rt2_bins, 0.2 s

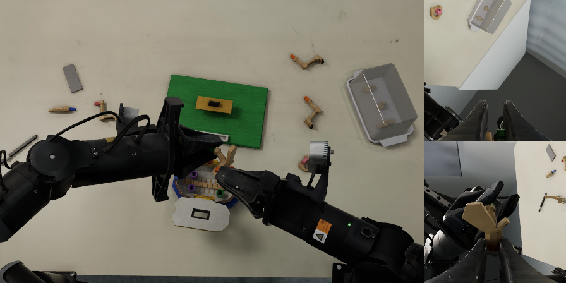R 153 -20 297, 49 85 -18, -9 -16 -98, 13. L 203 3 283, 26 -87 -41, 59 -19 78, 14. Camera 7 -7 865, 33 1 -94, 0 -100 -1

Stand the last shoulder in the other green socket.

0 128 129 127 128 128 128 240 124 140 134 128 128 128 218
